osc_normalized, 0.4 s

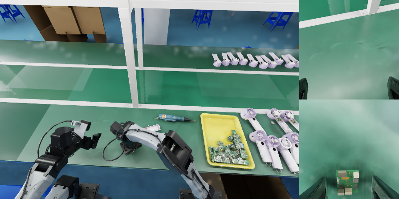R 219 54 16, -1 -1 -100, 57 -82 1, 51. L 248 260 157, 79 -21 -58, -26 -97 0, 92. Camera -57 -54 832, 63 2 -78, 5 -100 1

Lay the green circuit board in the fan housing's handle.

[-0.001, 0.003, 0.005, -0.002, -0.003, 0.004, 0.71, 0.000, 0.000, 0.000, 0.000, 0.000, 0.000, -0.88]
